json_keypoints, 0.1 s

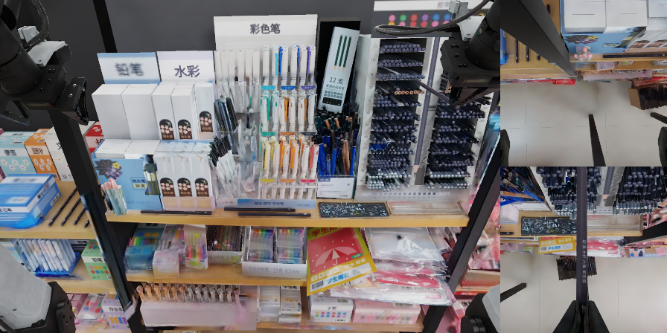R 287 -304 337, 44 0 -90, 0 -100 0, 6. L 272 357 315, 44 1 -90, -1 -100 -1, 98. Camera -251 -6 570, 83 5 -56, 5 -100 -3
{"right": {"points": [234.8, -304.0, 445.1, 287.0, -291.3, 337.0, 287.0, -317.5, 337.1]}, "left": {"points": [219.0, 355.8, 422.1, 271.7, 297.6, 313.7, 272.8, 415.8, 315.3]}}

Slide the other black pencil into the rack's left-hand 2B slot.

{"right": {"points": [240.1, -304.6, 440.9, 290.0, -294.4, 331.7, 290.0, -315.6, 331.8]}, "left": {"points": [218.9, 355.8, 422.1, 271.6, 297.6, 313.8, 272.7, 415.8, 315.3]}}
